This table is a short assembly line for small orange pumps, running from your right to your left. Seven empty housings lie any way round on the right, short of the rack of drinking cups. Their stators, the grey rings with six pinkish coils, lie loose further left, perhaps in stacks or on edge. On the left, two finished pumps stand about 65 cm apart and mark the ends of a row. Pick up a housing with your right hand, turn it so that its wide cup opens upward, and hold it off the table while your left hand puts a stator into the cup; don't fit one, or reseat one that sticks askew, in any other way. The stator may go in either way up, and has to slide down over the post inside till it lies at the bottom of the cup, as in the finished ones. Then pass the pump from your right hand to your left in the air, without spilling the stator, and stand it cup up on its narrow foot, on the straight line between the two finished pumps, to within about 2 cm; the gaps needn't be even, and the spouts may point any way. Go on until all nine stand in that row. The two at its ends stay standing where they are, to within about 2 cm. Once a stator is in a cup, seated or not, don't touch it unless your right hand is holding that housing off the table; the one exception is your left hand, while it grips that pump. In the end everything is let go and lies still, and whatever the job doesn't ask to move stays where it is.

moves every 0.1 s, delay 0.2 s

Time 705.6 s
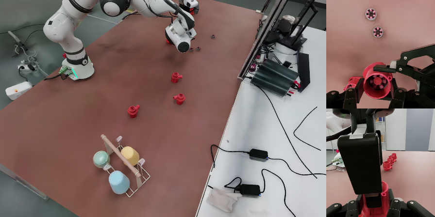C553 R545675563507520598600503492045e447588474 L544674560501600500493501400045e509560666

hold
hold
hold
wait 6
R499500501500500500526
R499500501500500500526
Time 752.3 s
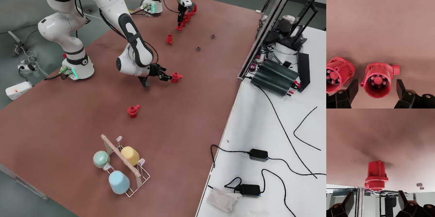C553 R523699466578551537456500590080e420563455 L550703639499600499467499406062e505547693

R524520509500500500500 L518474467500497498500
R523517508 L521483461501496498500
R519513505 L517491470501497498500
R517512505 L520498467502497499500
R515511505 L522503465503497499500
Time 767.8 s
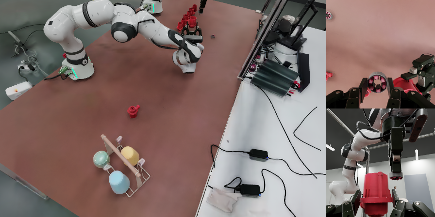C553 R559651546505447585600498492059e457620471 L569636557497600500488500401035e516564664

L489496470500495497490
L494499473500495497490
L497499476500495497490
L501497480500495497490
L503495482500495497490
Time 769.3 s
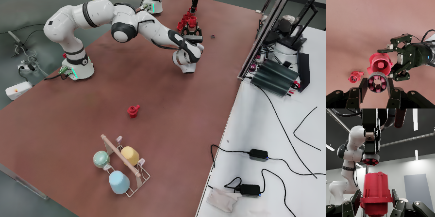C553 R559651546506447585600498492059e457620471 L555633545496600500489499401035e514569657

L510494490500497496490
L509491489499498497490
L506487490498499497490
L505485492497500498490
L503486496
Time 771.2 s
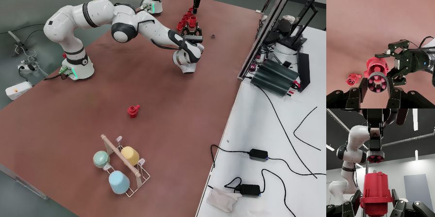C553 R559651546506447585600498492059e457620471 L557632543499600500493500400035e515573654

hold
hold
L501501499
hold
hold
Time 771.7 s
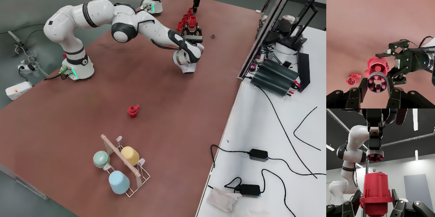C553 R559651546506447585600498492059e457620471 L557632543500600500493500400035e514572654

hold
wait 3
L500506499501500499490
L500511499502499498490
L500517499503499498490
L501520499504499497490
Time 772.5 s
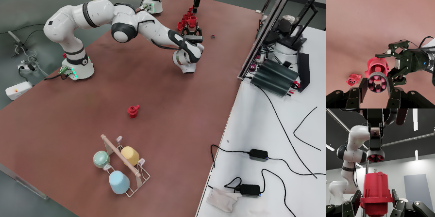C553 R559651546506447585600498492059e457620471 L557632543500600500492500400035e515572654

L501517498503499497490
L502516496502499497490
L502515495501499497490
L503512496501499497490
L502510496501499497490
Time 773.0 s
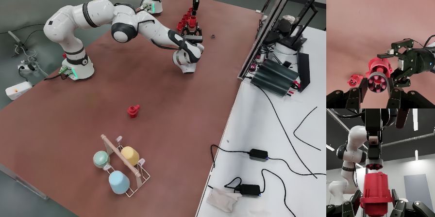C553 R559651546506447585600498492059e457620471 L557636544500600503492503400035e514572654

L502507496501499497490
L502505496501499497490
L502505496501499497490
L502505497501498497490
L502507497
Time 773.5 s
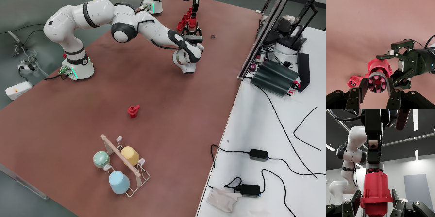C553 R559651546506447585600498492059e457620471 L557638544501600503491503400035e514572654

L501509497
L501509498
L502509498
L502508499
L502507499
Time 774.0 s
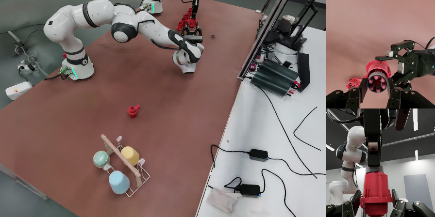C553 R559651546506447585600498492059e457620471 L557640543503600503492504400035e514572654

L501506499
L501505500
L501503500
L500502500
hold
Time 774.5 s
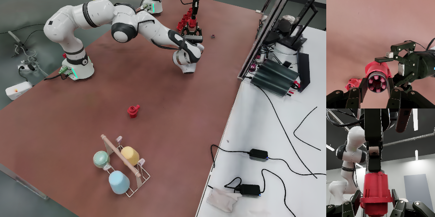C553 R559651546506447585600498492059e457620471 L557642543503600503492504400035e514573653

hold
hold
hold
hold
L500500500500500500529
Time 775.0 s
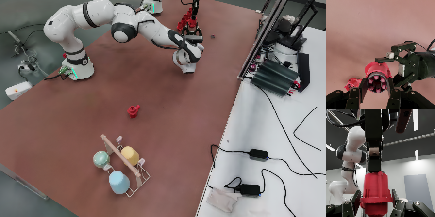C553 R559651546506447585600498492059e457620471 L558643543503600504493504400035e514573653

L500500500500500500529
L500500500500500500529
L500500500500500501521
L500500500500501501510
hold
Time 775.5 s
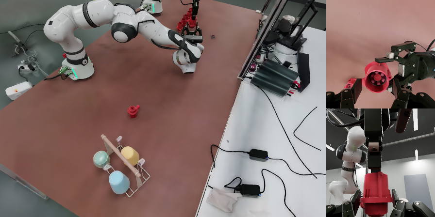C553 R559651546506447585600498492059e457620471 L557643543503600504493504400059e514573653

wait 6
L500504500
L500507499
L500510499
L499511499
L499511498
L499511498
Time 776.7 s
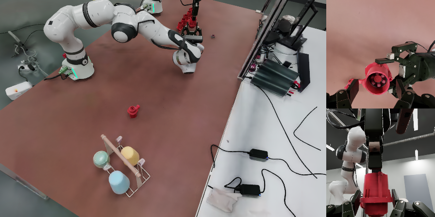C553 R559651546506447585600498492059e457620471 L558644544503600504493504400064e514573653

L499510498
L499507499
L499504499
L499502499
hold
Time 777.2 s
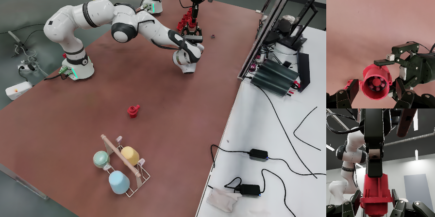C553 R559651546506447585600498492059e457620471 L558647543502600505493505400064e514574653

L499501499
hold
hold
L498500501
L498499501500500501460
L497498501500499501460
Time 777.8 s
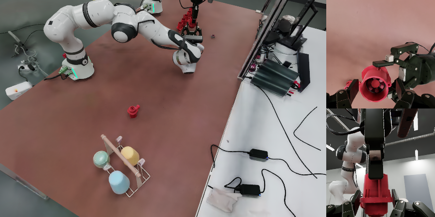C553 R559651546506447585600498492059e457620471 L558648543503600504492504400064e514574653

L497498501500499501460
L497498500499500501460
L497498500500500501460
L497498500500500501460
L497498500
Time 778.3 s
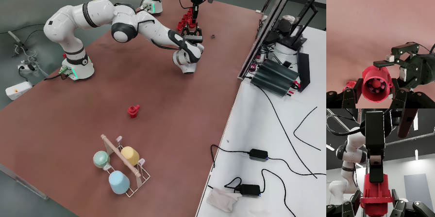C553 R559651546506447585600498492059e457620471 L558648543503600504492504400049e514574653

L497498500
L497498500
L498498500
L498498500
L498498500
L498499500
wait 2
R501501501500501500524
R501501501500501500524
R501501501499501500524
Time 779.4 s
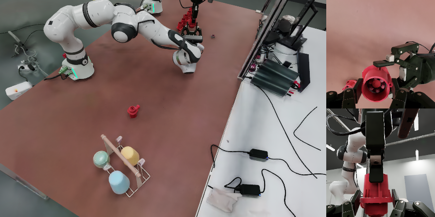C553 R559651546505447585600498493059e457620471 L558648543502600504493504400049e514573653

R501501500499501500520
R501501500499501500507 L505500502
L508500502
L508501502
L507500502
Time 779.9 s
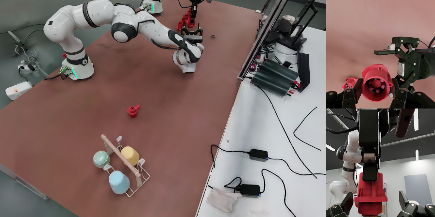C553 R559651546505447585600498493082e457620471 L556648543500600503492503400049e514573653

L506500501
L504500500
L502500500
hold
R498501488
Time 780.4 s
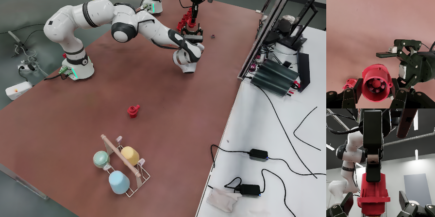C553 R559651546506448585600498492082e457620470 L557648543501600504493504400049e515573653

R497501477
R494502462497500501500 L501501509
R490502452494500502500 L502501518
R488500456494499503500 L502502521
R484498460490499504495 L499508532
R481499466487498506495 L495513540
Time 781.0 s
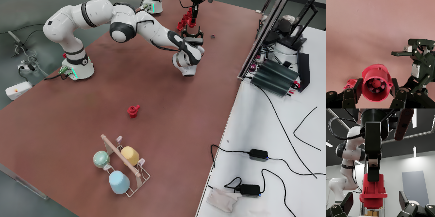C553 R559653538508452587599498490082e456617467 L558648545501600504492504400049e514572654

R480500472486498507495 L493518545498499500490
R479501474485499508500 L490522550
R480503475484500509500 L488524553
R479505475484500510500 L486526554
R483503481488500508500 L487520543
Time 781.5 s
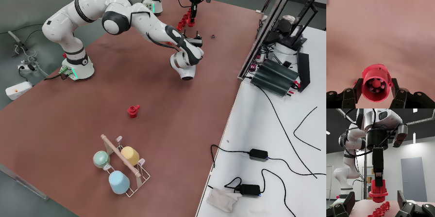C553 R555654525509467594600500490077e453605462 L557653555502600504493505400049e512564662

R483503481488500508500 L486521542
R482505481487500508500 L486521541497500501490
R481507478486500509500 L485525544496500501490
R484504482489500508500 L488520536496500501490
R484502481489500508500 L486520538496499501490
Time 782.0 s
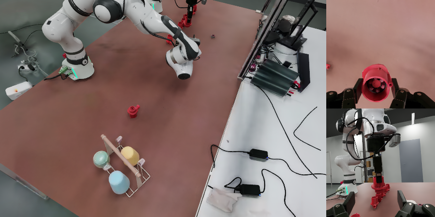C553 R549657517512485598599505489077e447592461 L554661569502600505493505400049e509556671

R483504481487500508500 L485520539496499501490
R482506479485500509500 L484522543496499501490
R486503484488500508500 L486518536496499502490
R486502484488500508500 L485518537496499502490
R484504483487500508500 L485518538496499502490
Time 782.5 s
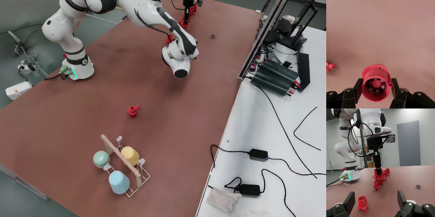C553 R543659508513503599599509487077e442583461 L551670582502600504492504400049e506552678

R483507481485500509500 L484521541496499502490
R486504485489500507500 L486517535496499502490
R486503485488501507500 L486518536496499501490
R485504483487501508500 L486518537496499501490
R483507480485501509500 L484521541495499501490
